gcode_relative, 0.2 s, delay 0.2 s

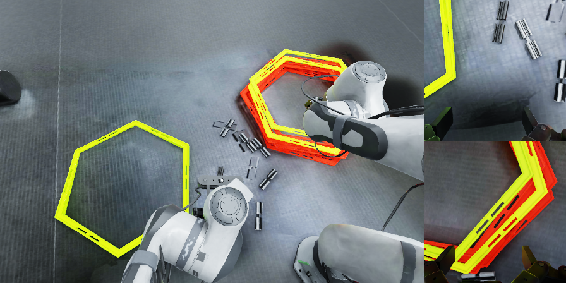R 405 -464 192, 15 -13 -98, -99 -11 -13, 88. L 242 -14 158, 14 0 -99, -36 -93 -5, 88. Camera 122 43 925, 43 -16 -89, -35 -94 0

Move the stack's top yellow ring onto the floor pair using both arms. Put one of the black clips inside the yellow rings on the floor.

T1 G91 G1 X3.2 Y-4.7 Z-11.8 A1.5 B1.0 C-5.4 S88.4
T2 G91 G1 X-6.2 Y-24.0 Z-14.2 A0.3 B1.4 C-1.4 S88.4
